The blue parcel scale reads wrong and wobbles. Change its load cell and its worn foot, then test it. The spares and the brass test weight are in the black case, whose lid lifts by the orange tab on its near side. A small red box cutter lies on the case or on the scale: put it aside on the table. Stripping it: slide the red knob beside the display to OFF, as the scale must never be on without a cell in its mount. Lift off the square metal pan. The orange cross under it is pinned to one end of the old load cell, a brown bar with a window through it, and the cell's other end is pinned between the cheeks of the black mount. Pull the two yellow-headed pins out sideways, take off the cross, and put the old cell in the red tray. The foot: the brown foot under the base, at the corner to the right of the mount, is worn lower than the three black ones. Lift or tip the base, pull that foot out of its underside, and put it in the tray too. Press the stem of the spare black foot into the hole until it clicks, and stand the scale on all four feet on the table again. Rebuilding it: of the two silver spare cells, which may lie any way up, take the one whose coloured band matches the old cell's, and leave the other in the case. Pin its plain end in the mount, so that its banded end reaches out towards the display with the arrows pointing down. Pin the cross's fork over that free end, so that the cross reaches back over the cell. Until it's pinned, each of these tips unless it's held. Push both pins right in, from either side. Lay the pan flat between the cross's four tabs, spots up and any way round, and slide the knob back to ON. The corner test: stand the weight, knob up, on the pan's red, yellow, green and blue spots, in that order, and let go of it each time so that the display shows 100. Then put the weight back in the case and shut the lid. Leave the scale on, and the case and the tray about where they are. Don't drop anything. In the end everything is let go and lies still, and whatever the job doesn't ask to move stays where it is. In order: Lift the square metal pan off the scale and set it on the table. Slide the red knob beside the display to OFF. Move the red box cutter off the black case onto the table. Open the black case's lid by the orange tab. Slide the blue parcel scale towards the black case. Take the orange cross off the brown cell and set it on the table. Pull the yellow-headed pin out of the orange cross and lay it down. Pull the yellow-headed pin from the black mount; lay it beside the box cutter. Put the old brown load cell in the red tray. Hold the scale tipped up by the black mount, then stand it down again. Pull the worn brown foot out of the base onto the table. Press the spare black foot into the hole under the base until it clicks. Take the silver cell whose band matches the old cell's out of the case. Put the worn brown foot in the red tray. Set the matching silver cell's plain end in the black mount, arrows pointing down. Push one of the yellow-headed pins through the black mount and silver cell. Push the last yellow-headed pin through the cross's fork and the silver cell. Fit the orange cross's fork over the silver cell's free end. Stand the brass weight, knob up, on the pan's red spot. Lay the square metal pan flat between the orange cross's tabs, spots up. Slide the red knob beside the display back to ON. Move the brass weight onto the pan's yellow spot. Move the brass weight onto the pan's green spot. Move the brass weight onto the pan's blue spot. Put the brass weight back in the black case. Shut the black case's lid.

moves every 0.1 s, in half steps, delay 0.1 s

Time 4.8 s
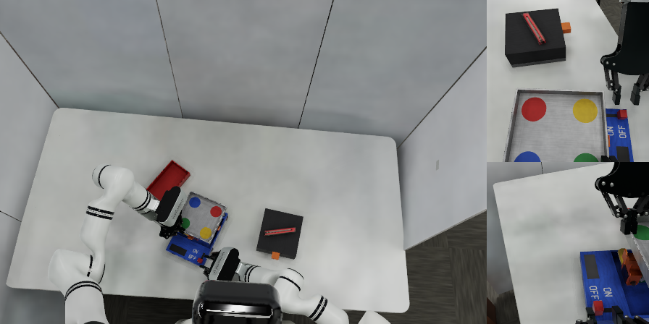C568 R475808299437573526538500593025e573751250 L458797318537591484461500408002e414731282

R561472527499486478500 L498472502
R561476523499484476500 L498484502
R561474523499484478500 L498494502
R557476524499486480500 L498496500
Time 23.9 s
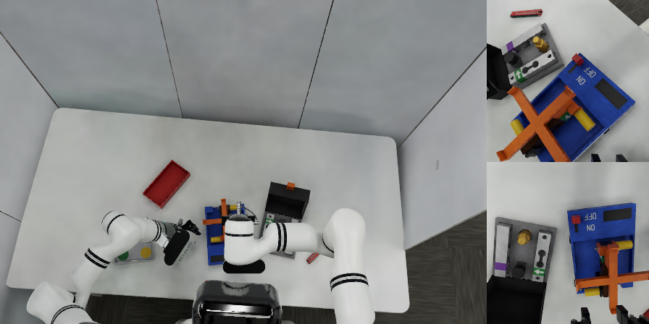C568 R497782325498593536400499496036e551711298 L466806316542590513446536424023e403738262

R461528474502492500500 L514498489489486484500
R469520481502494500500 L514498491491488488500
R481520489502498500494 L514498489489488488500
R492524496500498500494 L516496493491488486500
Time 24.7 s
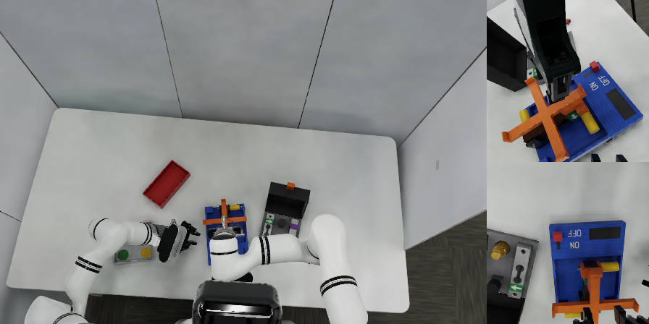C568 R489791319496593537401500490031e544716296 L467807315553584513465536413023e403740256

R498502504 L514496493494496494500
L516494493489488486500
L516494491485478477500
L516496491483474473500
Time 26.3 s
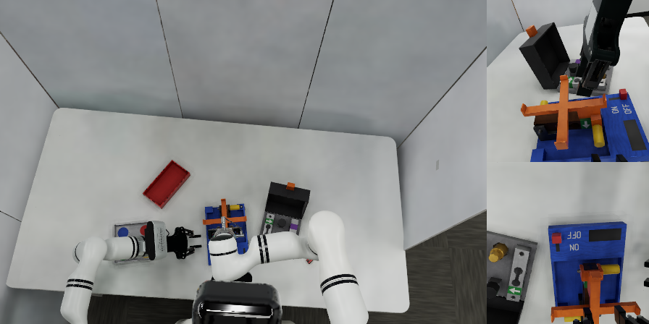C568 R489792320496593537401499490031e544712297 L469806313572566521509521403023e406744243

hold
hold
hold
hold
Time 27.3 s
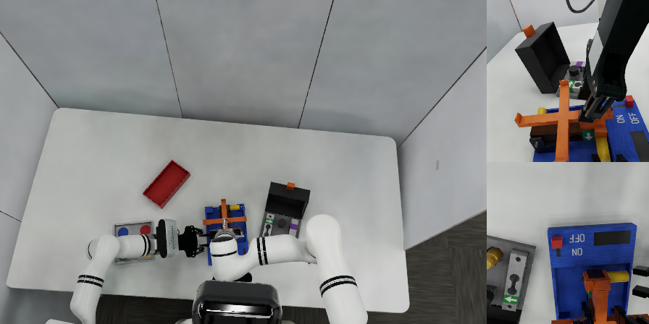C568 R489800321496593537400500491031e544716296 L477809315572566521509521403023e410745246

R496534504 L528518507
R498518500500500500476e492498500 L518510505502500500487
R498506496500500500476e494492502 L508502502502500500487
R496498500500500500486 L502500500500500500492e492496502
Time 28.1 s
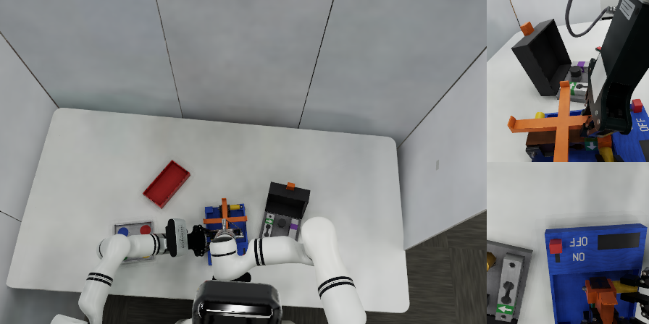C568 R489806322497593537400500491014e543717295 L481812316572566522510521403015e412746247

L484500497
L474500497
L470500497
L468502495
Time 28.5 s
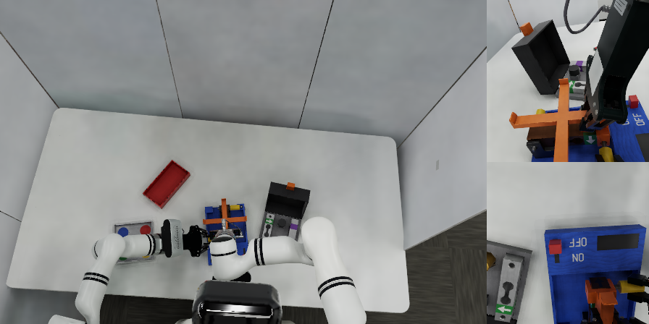C568 R489806322496593537400500490014e543717295 L478812316573565521509521403015e411746247

Re496484506 L472502495
Re496480508 L478502497
L486500499
L488500499
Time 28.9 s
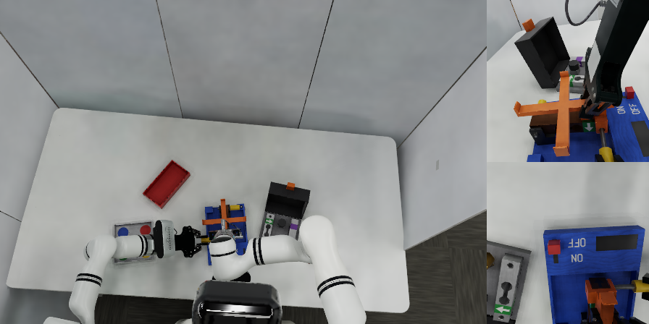C568 R488806322496593537401500490014e542715295 L474812315573565521509521403015e409745247

L486500499
L484502499
L484502497
Re496482506 L486500499
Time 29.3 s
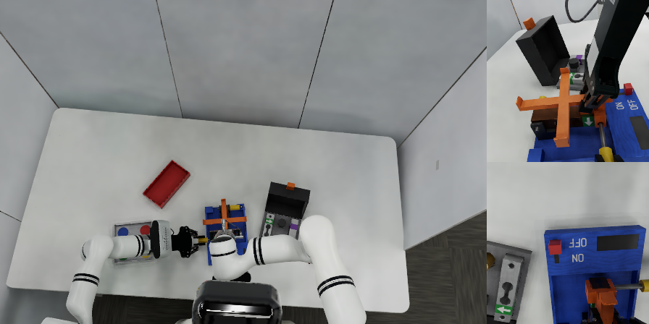C568 R489806322496593537400500490014e542715296 L471812315573565521509521403015e408744247

Re496482506 L488500499
L492502498
L496502500
hold
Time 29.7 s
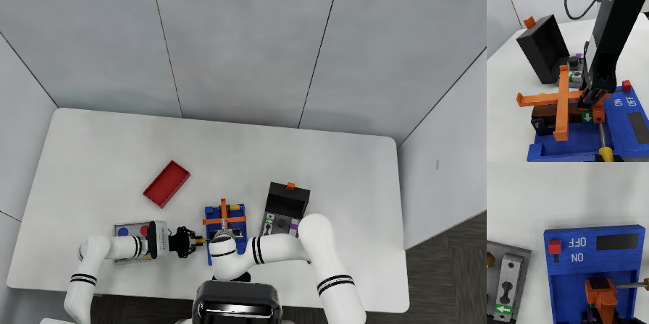C568 R489806322496593537400500490014e542713296 L470812315573565521509521403015e407744246

hold
hold
hold
hold
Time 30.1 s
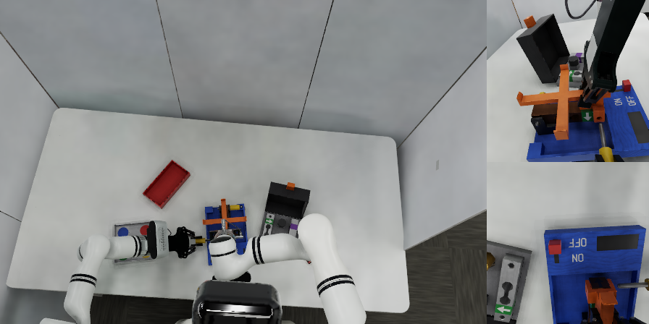C568 R489806322496593537401500490014e542712296 L469812315573565521509521403015e407744246

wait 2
R500482500 L475496487496498502500
R500466500 L451492474494496504500
R506446496500504502490 L435504475484494509500
R516434489498508502490 L431516479474492511500
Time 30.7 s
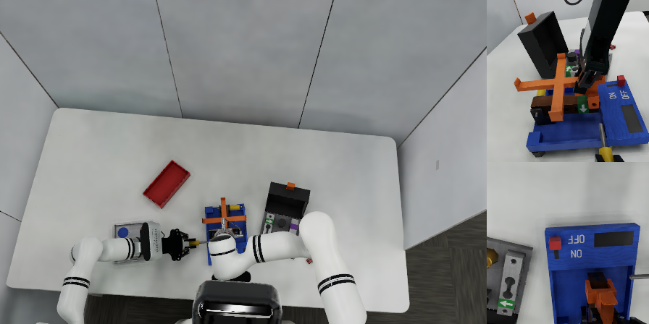C568 R489801321496593537400500491014e542710297 L463812312571568520511517402015e404742245

R514458495 L458510492484496509500
R529490481494512500490 L468512495488496507500
R544506456486520503490 L468518491484496507500
R542508460488518503490 L468518491486496507500
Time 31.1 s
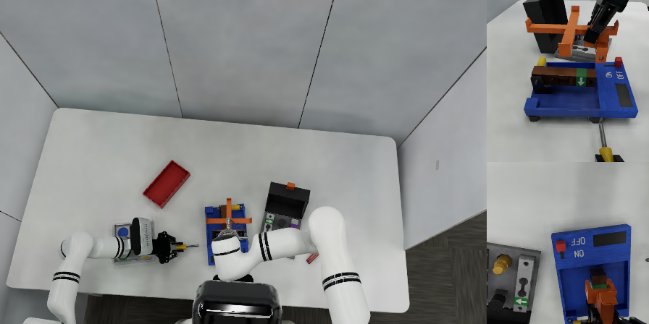C568 R493795317498594533400498499014e546707299 L454815309566574513515505401015e400740247

R544506464488520503490 L484522497494498504500
R548508454486524503490 L494530496
R544508462488520503490 L502528498
R542508460488518503490 L506518500
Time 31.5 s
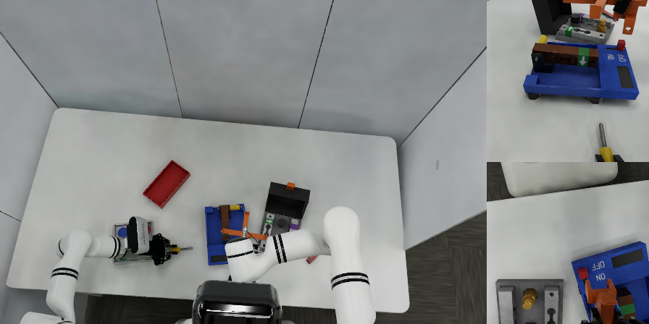C568 R502796308500597525401496515014e553709299 L450820308564576511516501401015e400739250

R550508454486524503490 L504512502
R544508460486520503490 L504510500
R542506462488520503490 L504504500500500498514
R548508454486524503490 L504500500500500498510
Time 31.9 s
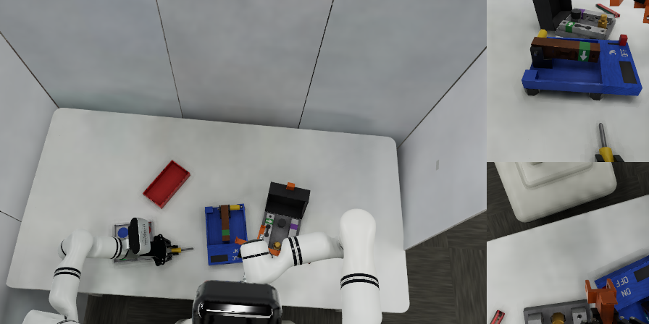C568 R511798300501599516405496530014e561712298 L450822309564576511516500401017e401740250

R544508458488518503490e547524482 L504500500500500500506
R544506462488520503490e553526478
R548508454486524505490
R544508460488520503490
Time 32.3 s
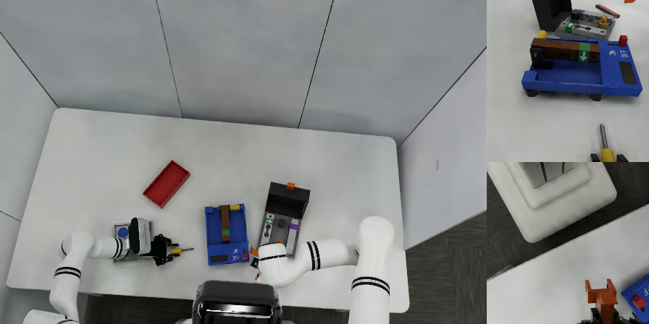C568 R520799291500600507410497544014e571716294 L451822309564576511516501401025e401740251

R542520462488520503490
R542530458486522505490
R531522471490514502490
R513534487496506500490 L486478501502506504500
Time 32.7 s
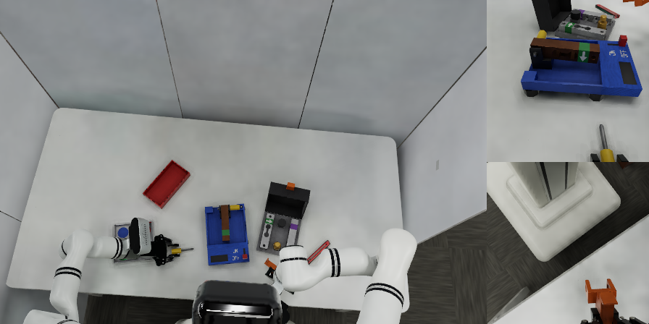C568 R528803283499600498418500557014e581719288 L451822309564576511516501401025e401740251

R504556494 L474456501504512508500
R502562492 L482462509511522514493
R494556494 L501478514515528519493
R494538496 L515482519515530519496
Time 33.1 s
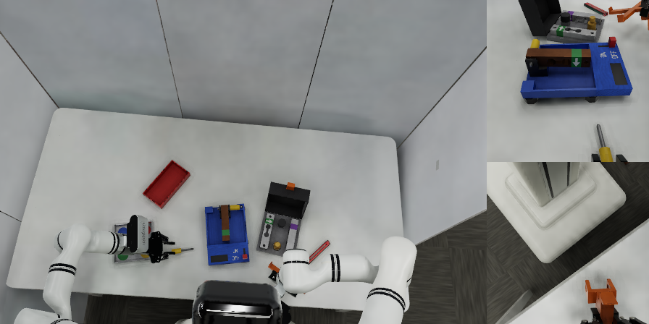C568 R530814282499600497419501558014e583724285 L449816309560580508505506400021e398737252

R494522494 L515482521515530519500
R496510496500500502518 L515480519515532521500
R496504496498500502518 L515480519515532521500
R498500496498500500513 L513480521517530521500e510494538
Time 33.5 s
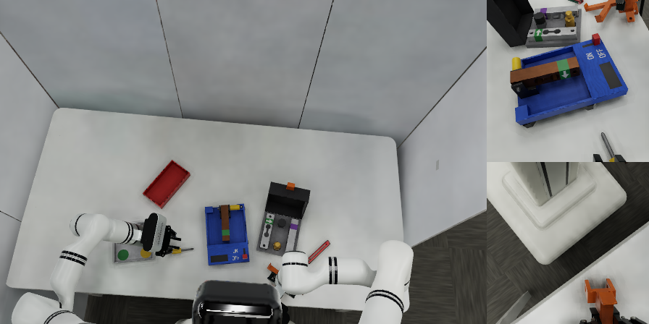C568 R530818282498600497419500558022e583726283 L453812313549587504481516403019e398735259

L513480521517530519500e514494537
Re500508492 L519482519515532519500
Re502508492 L519480519515532519500
R498472500500502502500 L517480521515530519500
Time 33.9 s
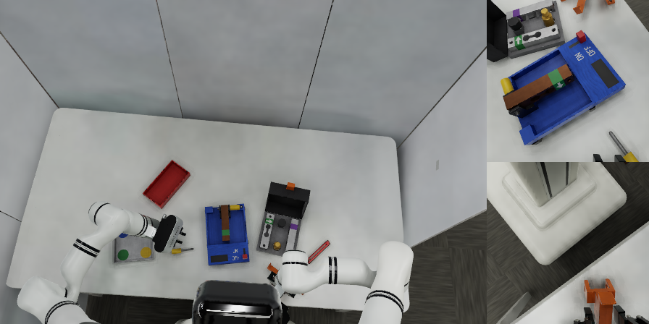C568 R530818282498600497419500558029e583726283 L456809317537593505457522412019e400734266

R498442506 L513482519513526519500
R503452512 L509486514509518512500
R497458526502508502500 L509488514508516510500
R486452541500516508500 L507490512511520514500
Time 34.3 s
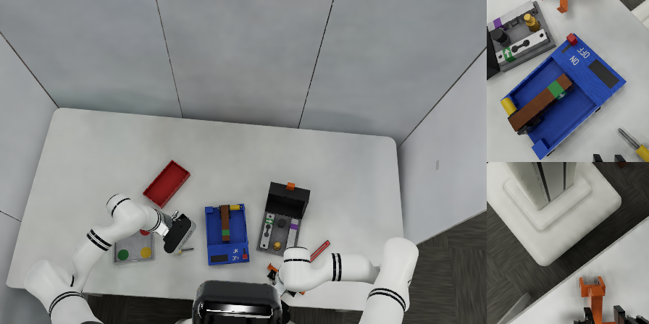C568 R529809283496600497420499560029e584723285 L459806320528596507441523423019e403731274

R484448549500516510500 L513486515511522514500
R484466555502520510496 L513490515511522514500
R479480563503524512500 L515492515511522516500
R478486555501522512500 L515494511511520514500
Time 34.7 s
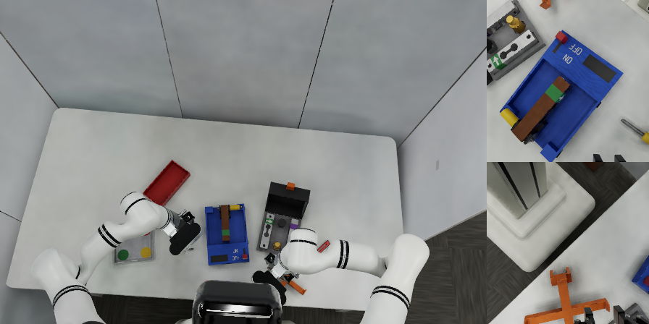C568 R524801294488599499430493571028e586719286 L461804322519597511428522434019e406730279

R476488555501520512500e496510496 L517496513511520512500
R473488561501522512500e492514498 L515500513511522514500
R476490551501520512500 L515500513509520514500
R474492549501520512500 L515500513509520514500
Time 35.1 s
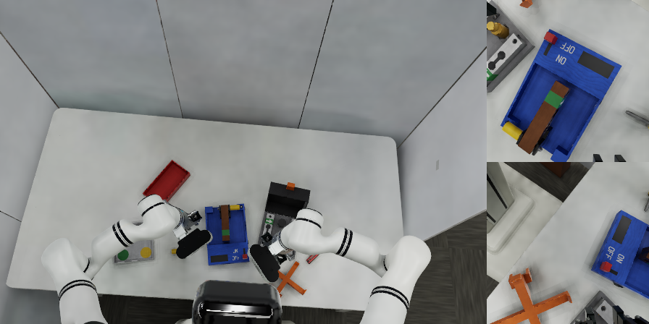C568 R519798306479598502443486581026e585720286 L464804325512598516417519447019e410728283

R470496557501524514500 L515500513511524514500
R472496553501522512500 L515498511511520512500
R474500553501520512500 L515498513511520512500
R471504559501522514500 L517500513511522514500
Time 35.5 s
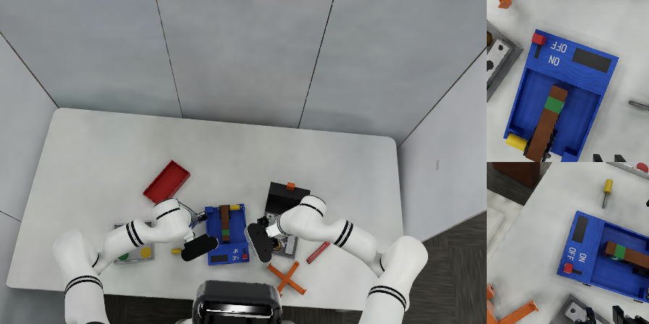C568 R514797318471596507459481589026e583721286 L467804327506598521409514462019e415727287

R472506553501520512500 L515500513511518514500
R474508547501518512500 L515500511509518512500
R476510543501516512500 L512500509509518512500
R482510537500514508500 L510500510506514510500
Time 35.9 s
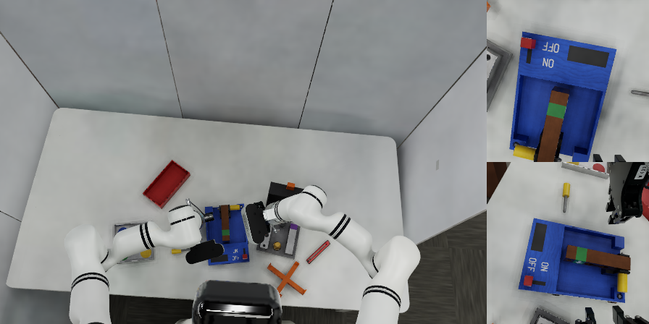C568 R508798329464593512474478594026e580723287 L470804329500596528403507476019e420727290

R485508527500512506500 L508498508504512508500
R487504521500508506500 L504498508504508506500e512506499
R491504516500506504500 L504500506504506504500e510508498
R491504514500506504500 L504502502502504504500
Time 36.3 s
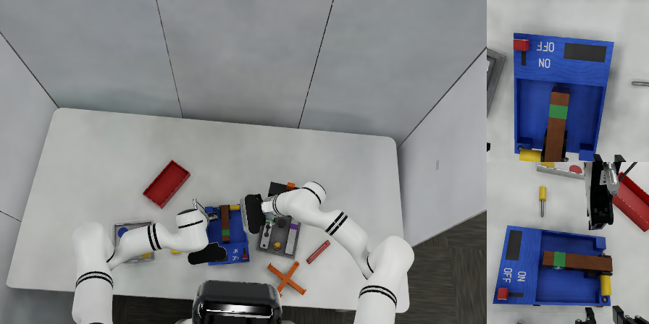C568 R506800335461591515483476596026e577725287 L471804331498595531401503483019e423727291

R491502512500504504500 L502500502502504504500
R494502510500504502500 L502498504502506504500
R494502510500504502500 L500500502502506504500
R494502510500504502500 L502500502
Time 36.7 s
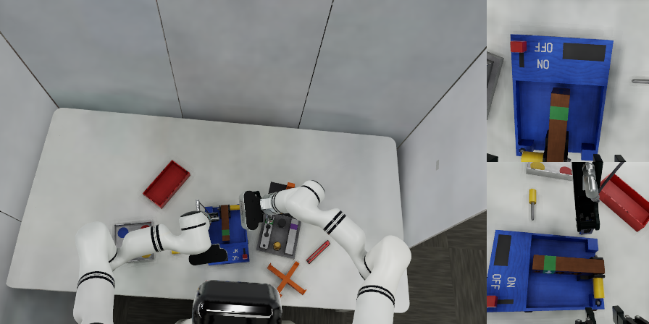C568 R504800338460590517487476596026e576725287 L472805331497594533401501487019e424727291

R496502508500504502500 L502500504502504502500
R496502506e492512494 L502498504
R498502504e494512494
R500506496
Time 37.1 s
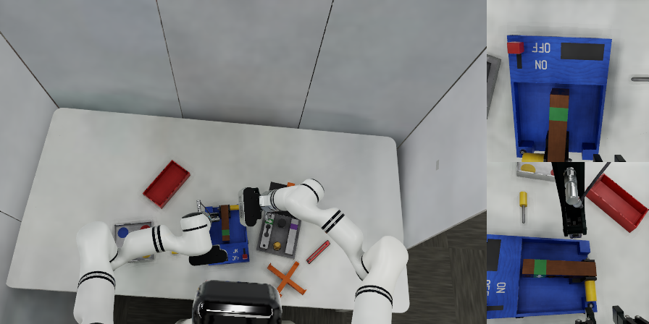C568 R503800340459589519489475596026e575726287 L472805332496594534401500489019e424727291

R502504496
R504502498
R504502498
R504502498
hold
